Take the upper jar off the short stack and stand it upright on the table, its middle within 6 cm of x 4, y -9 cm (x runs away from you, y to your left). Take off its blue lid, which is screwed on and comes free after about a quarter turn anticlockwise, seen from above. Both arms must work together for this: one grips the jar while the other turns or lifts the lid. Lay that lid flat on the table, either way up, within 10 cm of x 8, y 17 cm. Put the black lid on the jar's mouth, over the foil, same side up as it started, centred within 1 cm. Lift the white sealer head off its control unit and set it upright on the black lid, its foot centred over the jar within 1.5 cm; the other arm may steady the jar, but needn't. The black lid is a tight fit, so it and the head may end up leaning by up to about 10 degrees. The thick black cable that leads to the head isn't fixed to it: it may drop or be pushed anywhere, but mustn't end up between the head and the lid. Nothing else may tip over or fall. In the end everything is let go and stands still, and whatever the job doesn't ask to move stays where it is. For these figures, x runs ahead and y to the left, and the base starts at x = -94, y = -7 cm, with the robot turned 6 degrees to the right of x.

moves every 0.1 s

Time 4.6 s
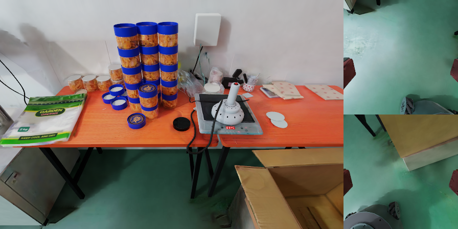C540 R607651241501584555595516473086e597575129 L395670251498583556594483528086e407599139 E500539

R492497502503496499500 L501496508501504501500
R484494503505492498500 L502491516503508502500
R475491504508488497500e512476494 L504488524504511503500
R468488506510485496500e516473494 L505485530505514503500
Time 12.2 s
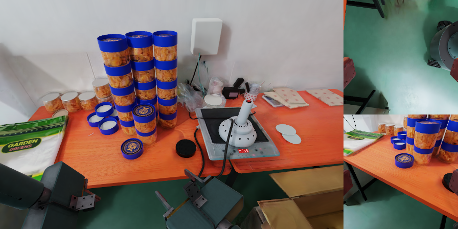C539 R500599302440528575578500562086e588627214 L452612285534594508523500403086e378597268 E500539

B516510495
B516510495
B516511495
B516511495
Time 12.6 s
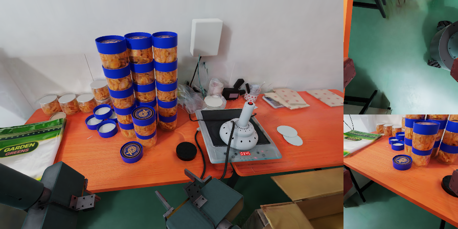C540 R500601306441528575579500562086e587628217 L452613289534594508523500403086e378598273 E500539

B516511495
B516510495
B516510495
B516510495
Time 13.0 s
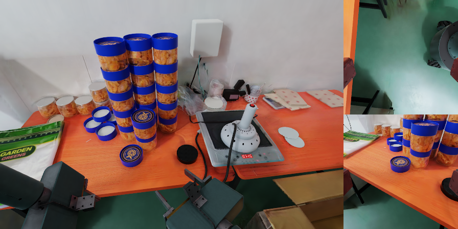C539 R498602306441528576579500562086e586629216 L451614288534594508522500403086e376599273 E500539

B516511495
B516511495
B516511495
B516511495
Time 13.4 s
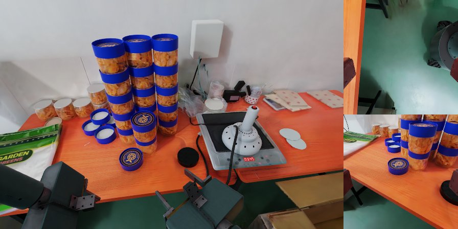C540 R501600307440528575578500562086e589628218 L454613289534594508523500403086e380598273 E500539

B516510495
B516510495
B516510495
B516511495
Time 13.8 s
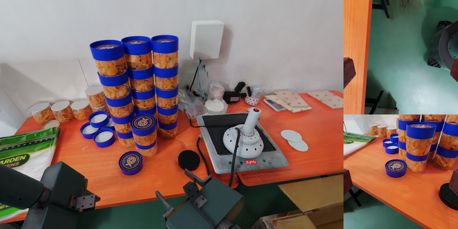C540 R498605302440528575578500563086e586632214 L450617284534594508524500403086e376602268 E500539

B516511495
B516511495
B516511495
B516510495
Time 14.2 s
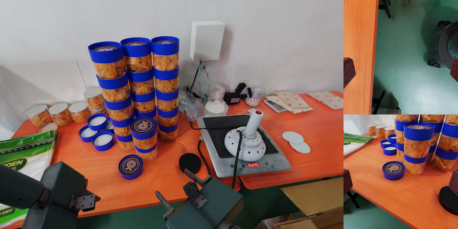C539 R501601306439528575578500563086e590628219 L453613288534594508524500403086e379598271 E500539

B516510495
B516510495
B516511495
B516511495
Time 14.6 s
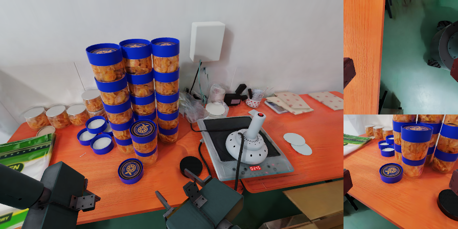C540 R500603305440528575578500562086e588631216 L452616287534594508523500403086e378601271 E500539

B516511495
B516511495
B516511495
B516511495
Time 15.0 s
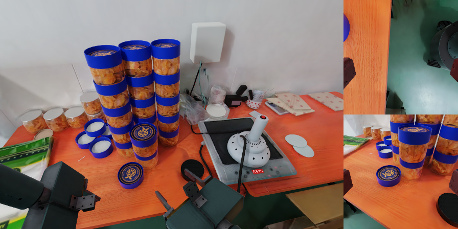C540 R496603306440528575579500562086e584631217 L449616288534594508523500403086e374601273 E500539

B516510495
B516510495
B515510495
B515511495
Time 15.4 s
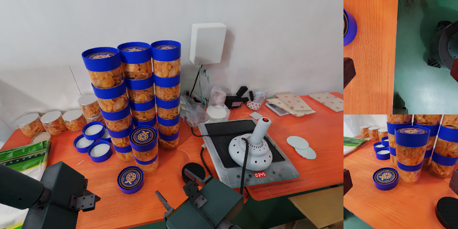C541 R499604304441528576579500562086e586632214 L451617286534594508522500403086e377602271 E500539

B515511495
B516511495
B516511495
B516510495
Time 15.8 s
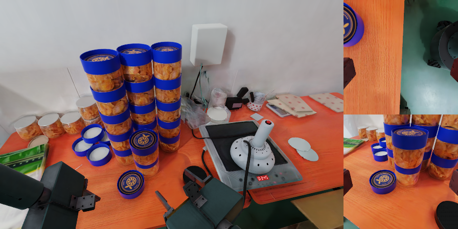C539 R500598306440528575578500563086e589625218 L453610288534594508524500403086e379595272 E500539

B516510495
B516510495
B516511495
B516511495
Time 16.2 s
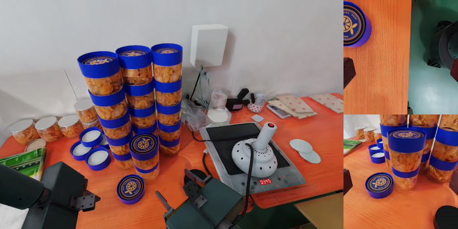C539 R497602304439528575578500563086e587630217 L450615286534594508524500403086e376600269 E500539

B516511495
B516511495
B516511495
B516511495
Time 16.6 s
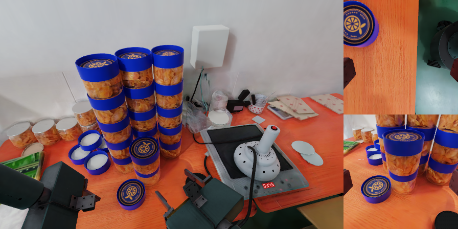C539 R501604306439528575578500563086e590631218 L453616288534594508524500403086e379601271 E500539

B516510495
B516510495
B516510495
B516511495
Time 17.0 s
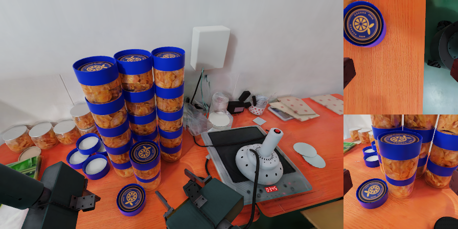C539 R501602305440528575578500562086e589630217 L453615287534594508523500403086e379600271 E500539

B516511495
B516511495
B511508497
B507505498
